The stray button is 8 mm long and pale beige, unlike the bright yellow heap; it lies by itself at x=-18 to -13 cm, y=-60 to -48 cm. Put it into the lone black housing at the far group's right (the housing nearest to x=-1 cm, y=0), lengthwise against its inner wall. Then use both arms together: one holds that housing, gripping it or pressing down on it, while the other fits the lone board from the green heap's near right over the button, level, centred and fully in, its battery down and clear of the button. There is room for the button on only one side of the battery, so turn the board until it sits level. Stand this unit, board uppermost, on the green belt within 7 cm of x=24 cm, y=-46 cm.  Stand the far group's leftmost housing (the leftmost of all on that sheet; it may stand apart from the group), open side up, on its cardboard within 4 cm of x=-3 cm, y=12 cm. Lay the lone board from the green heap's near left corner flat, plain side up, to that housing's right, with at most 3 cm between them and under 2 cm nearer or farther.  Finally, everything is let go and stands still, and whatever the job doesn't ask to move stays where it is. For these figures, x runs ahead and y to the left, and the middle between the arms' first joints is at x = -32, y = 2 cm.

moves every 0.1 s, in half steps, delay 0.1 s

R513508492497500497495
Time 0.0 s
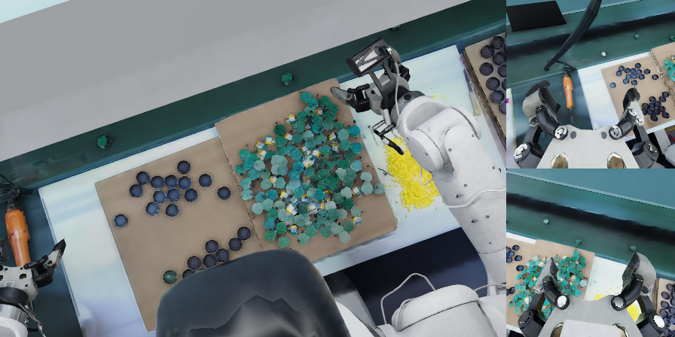C581 R547777343454558567582498558121e614752233 L396773262498558581600498504120e444759149

R525516481491500495495
R547530464483500488484
R565540453478500485487
R578548447476502482478
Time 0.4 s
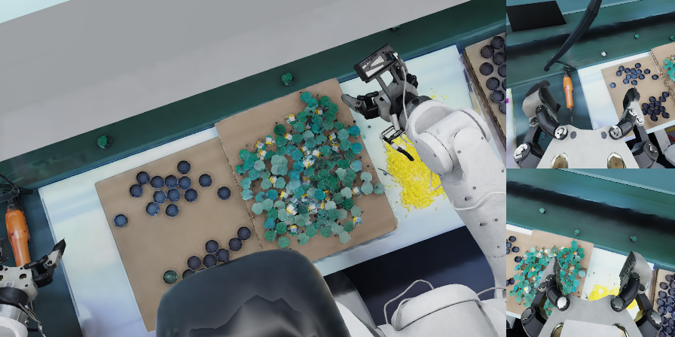C581 R554782338458567562582499558108e617750230 L396773262498558581600498504120e444759149

R583550442474502481485
R582552438472500481477
R584552440472502481484
R584552440471502480477
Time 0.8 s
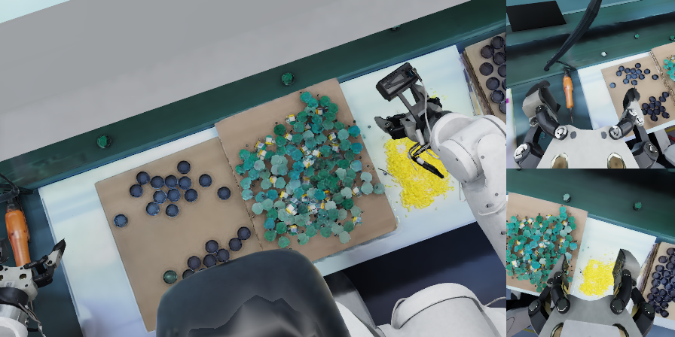C581 R570792326468582548582499558081e621745224 L396773262498558581600498504120e444759149

R584550440472502481485
R583550442472502481478
R584552439472502481485
R584550440472502481477e526456498
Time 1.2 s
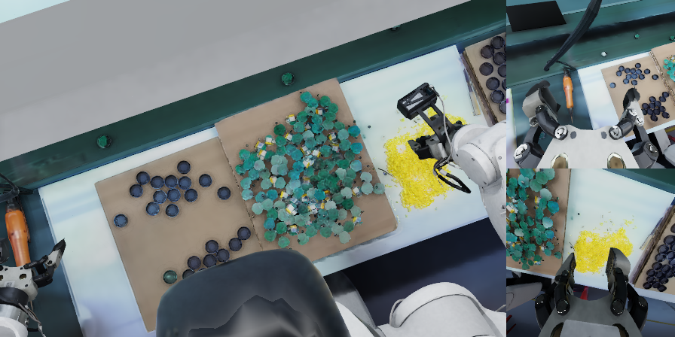C581 R587802313480593530582499557053e624740221 L396773262498558581600498504120e444759149

R584550440472502481484e528448505
R586552439471500480477
R585552437471500480484
R577556442476502484484
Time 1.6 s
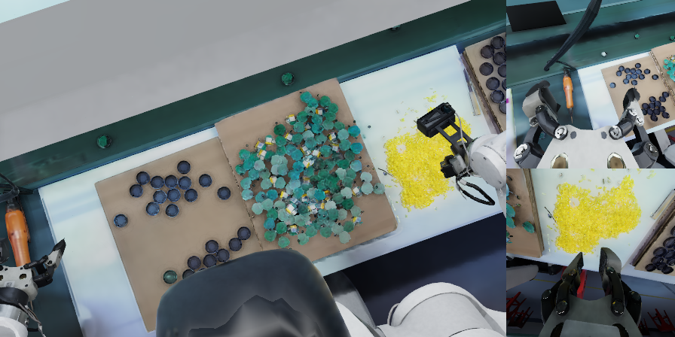C581 R602811303492599513582499557029e628733221 L396773262498558581600498504120e444759149

R569558446481502488491e514468509
R547550463489500494495e513470506
R534540473
R516522484
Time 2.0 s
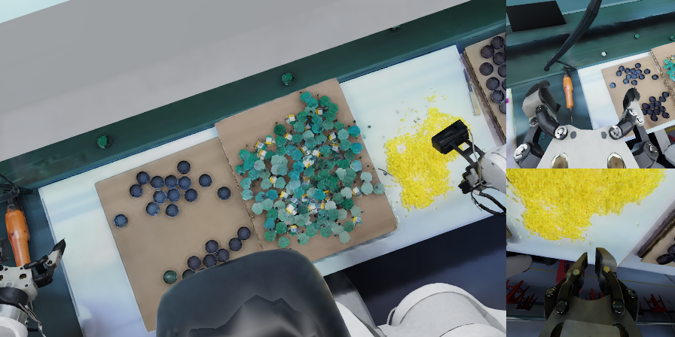C581 R616822293500600501583499556013e630728223 L396773262498558581600498504120e444759149

R505508491
hold
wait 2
R499506497
R496512499500502500500
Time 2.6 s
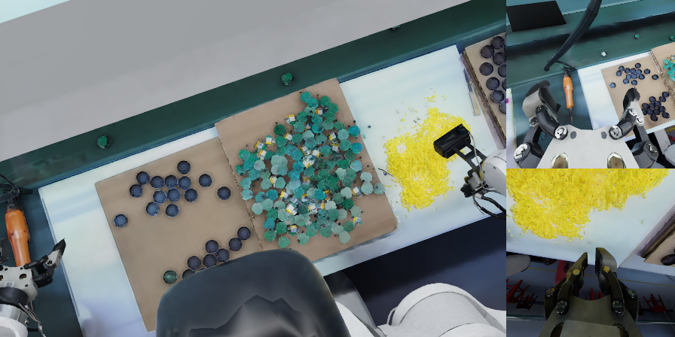C581 R617824292500600500583500556013e630728222 L396773262498558581600498504120e444759149

R496514501
R495512503
R496510505501502498500
R496510505
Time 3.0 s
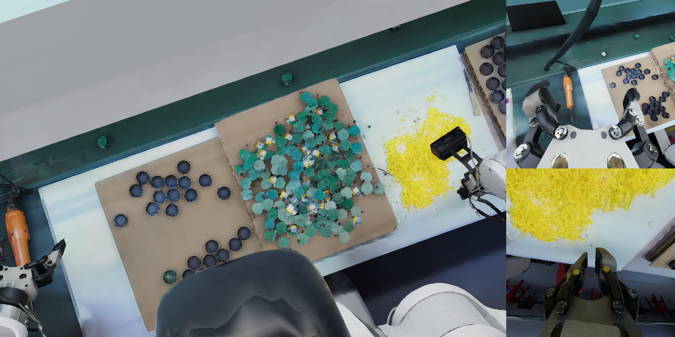C581 R616827291500600500583500555013e630729223 L396773262498558581600498504120e444759149

R496512505
R499508504502502501500
R501508504
R501510504
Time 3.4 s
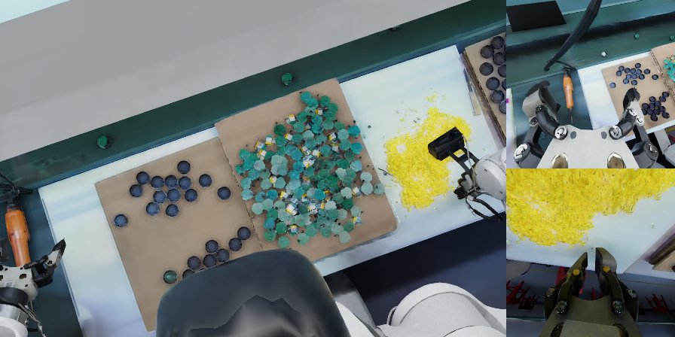C581 R616829291501600500584499555013e630729224 L396773262498558581600498504120e444759149

R499508502
R499504502
R501504504
R501504504
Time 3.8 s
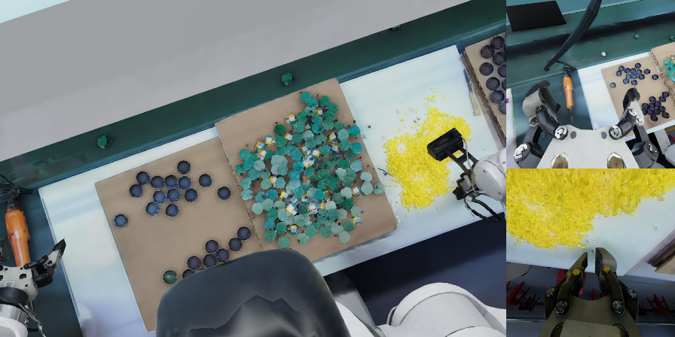C581 R615831291500600500584500555013e630730224 L396773262498558581600498504120e444759149

R501502504
R501502504
R501502504
R501502504
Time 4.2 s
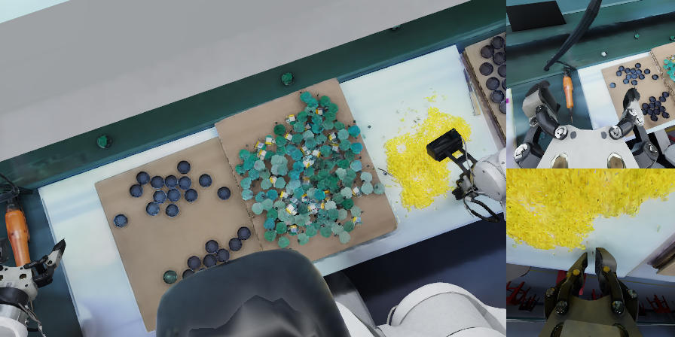C581 R615832291500600500584500555013e629730224 L396773262498558581600498504120e444759149

R503502505
R503502505
R501502504
R501502504
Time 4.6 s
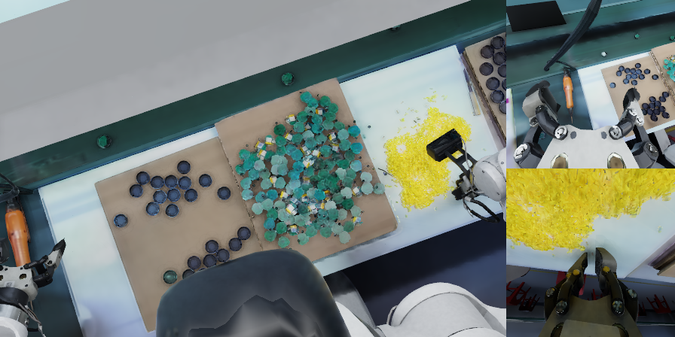C581 R615833291500600500584500554013e629730225 L396773262498558581600498504120e444759149

R501502504
R500500500
R500500500
hold
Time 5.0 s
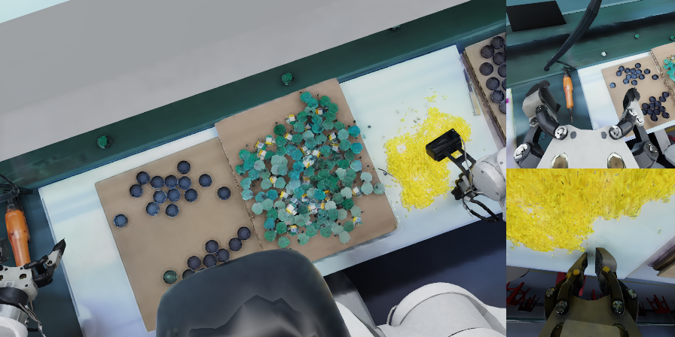C581 R615833291500600501584499555013e629730225 L396773262498558581600498504120e444759149

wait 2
R500502500
R500502500500500500495
R500502500500500500495
R502502501500500500495
R502502501500500500495
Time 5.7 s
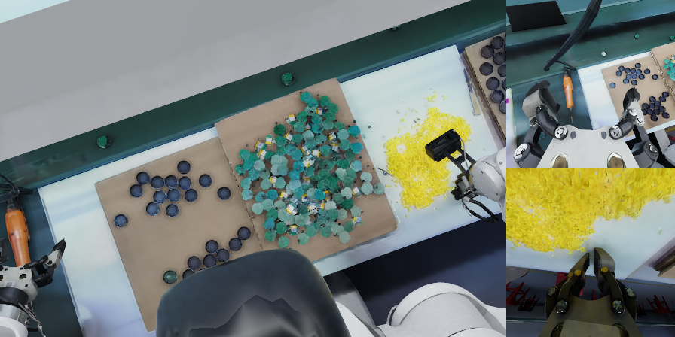C581 R615833291500600501584499555007e629730225 L396773262498558581600498504120e444759149

hold
R502500501
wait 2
R500482500500500500514
R500464500500500500512
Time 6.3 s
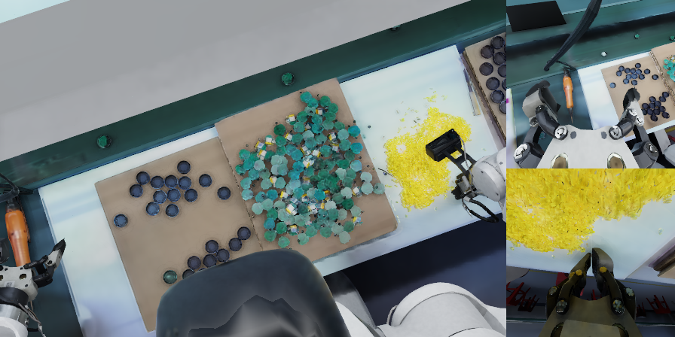C581 R615833291500600501584499555003e629730225 L396773262498558581600498504120e444759149

R497460501500500500508
R500466500
R497480501
R497492501
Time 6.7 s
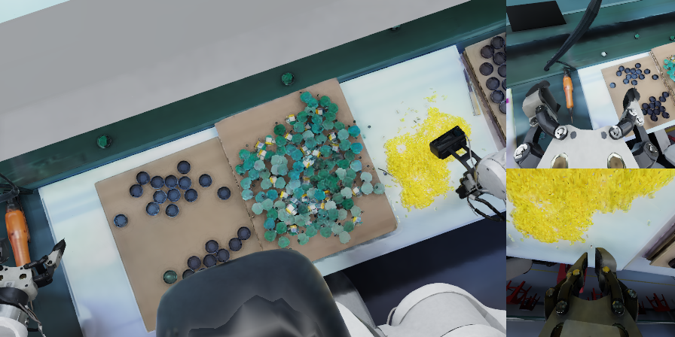C581 R616826291501600500584499554012e630729223 L396773262498558581600498504120e444759149

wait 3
R498504499
R500510500500502500500
R501514498
R502514501500504500500
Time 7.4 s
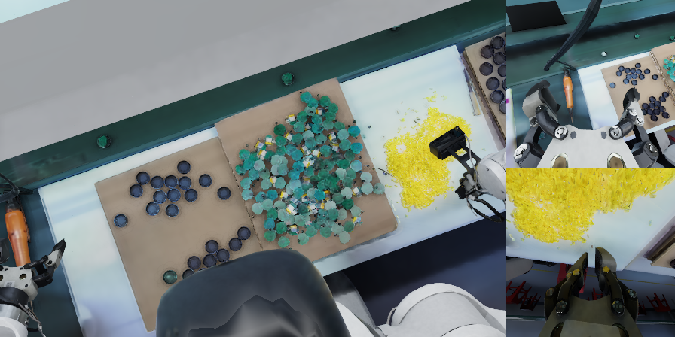C581 R615827291501600500584499554012e630729223 L396773262498558581600498504120e444759149

R501514503
R499510504
R499508504
R501508504
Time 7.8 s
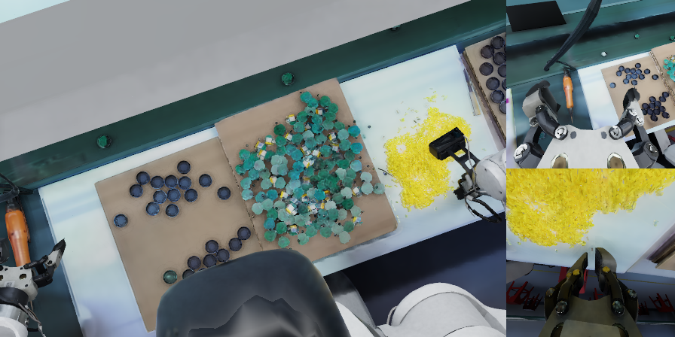C581 R615830290500600500585500552012e630729224 L396773262498558581600498504120e444759149

R501508503
R501504503
R501504504
R501504504
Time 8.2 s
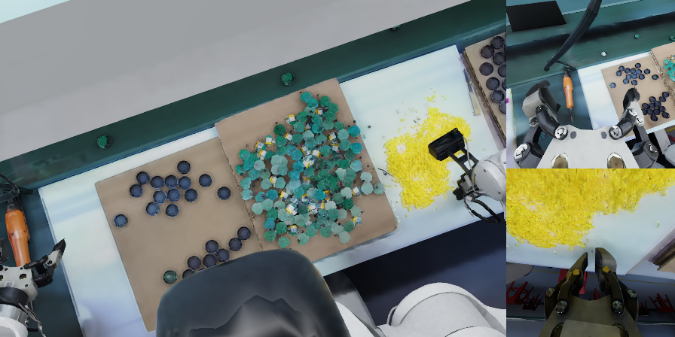C581 R616831290500600500585500552012e629730224 L396773262498558581600498504120e444759149

R499502504
R499502504
R501502504
R501504503
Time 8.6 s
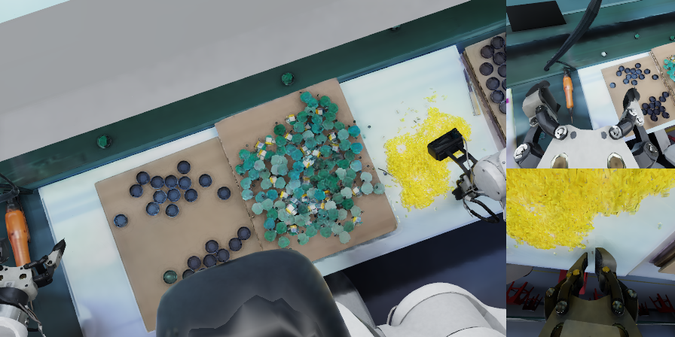C581 R615832290500600500585500552012e629730224 L396773262498558581600498504120e444759149

R501504503
R501504503
R501502504
R499502504
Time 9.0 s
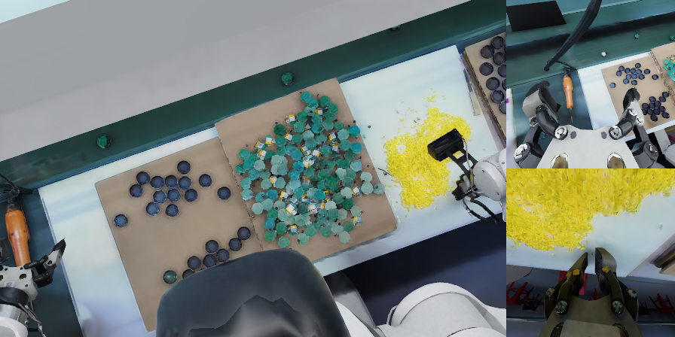C581 R616832290500600500585500552012e629730224 L396773262498558581600498504120e444759149

R499502504
R501504504
R501504504
R501504503
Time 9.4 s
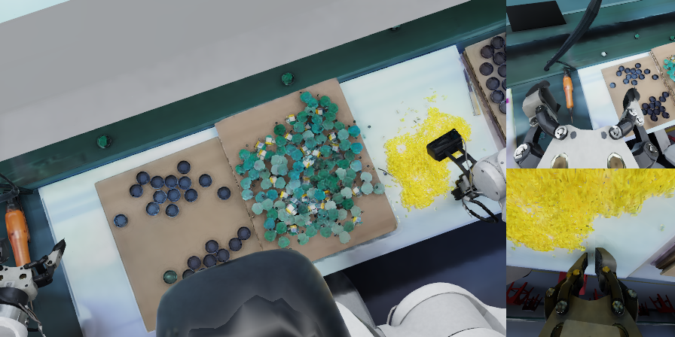C581 R615833291500600500585500552012e629731225 L396773262498558581600498504120e444759149

R500500500
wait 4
R500502500
R500502500500500500495
R500504500500500500495
R500504500500500500495
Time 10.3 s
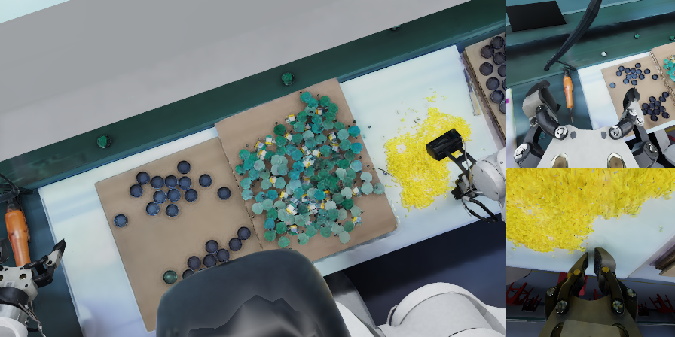C581 R615833291500600500585500553008e629731225 L396773262498558581600498504120e444759149

R502498501500500500495
hold
hold
hold
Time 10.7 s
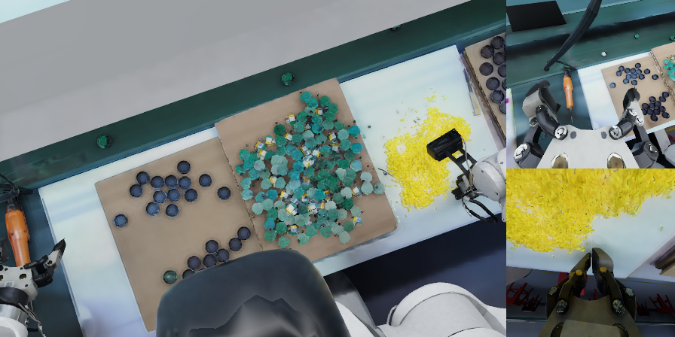C581 R615833291500600500585500552002e629730225 L396773262498558581600498504120e444759149

hold
R498482499500500500514
R498464499500500500512
R499464502500500500508
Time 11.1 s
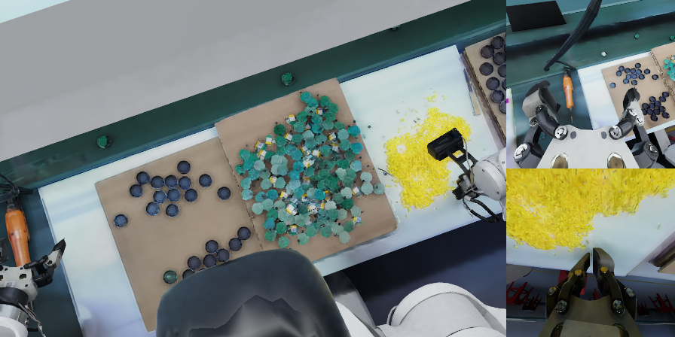C581 R615832291501600500585500553004e629730224 L396773262498558581600498504120e444759149

R500468500
R500482500
R500496500
hold
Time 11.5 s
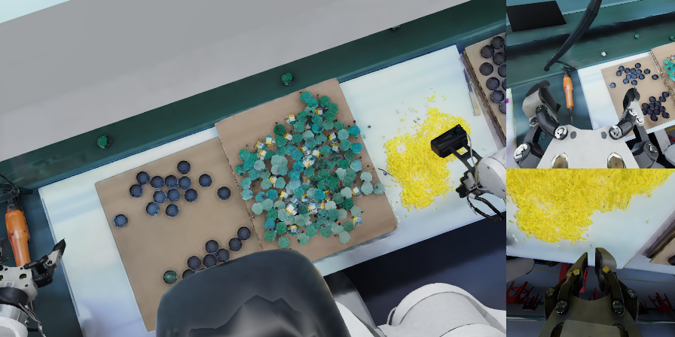C581 R615825291501600500585499553012e630728223 L396773262498558581600498504120e444759149

hold
R499506497
R499512496
R501516498
R500512500
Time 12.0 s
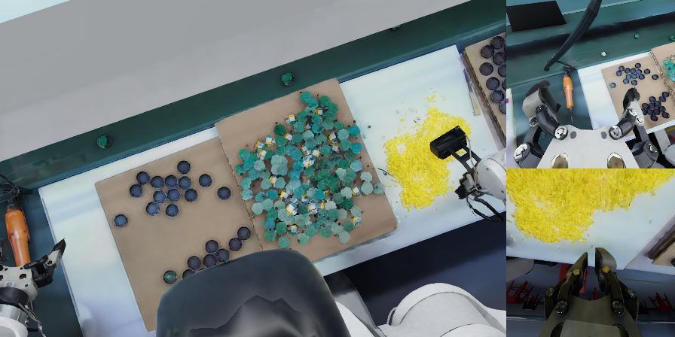C581 R615826291501600500585500553012e630728223 L396773262498558581600498504120e444759149

R499510502
R499512502
R501510503
R501510503
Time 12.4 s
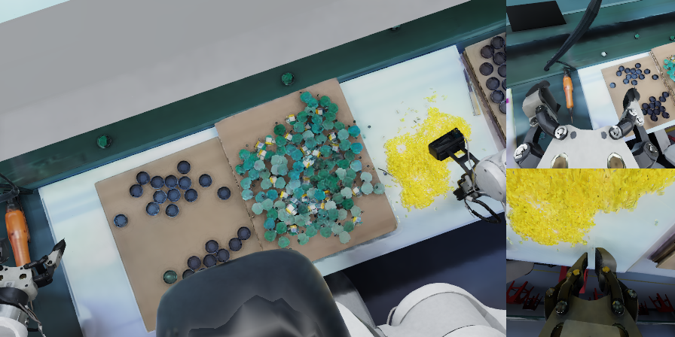C581 R615829290500600500585500553012e630729223 L396773262498558581600498504120e444759149

R501512504
R501508503
R501504504
R501504504
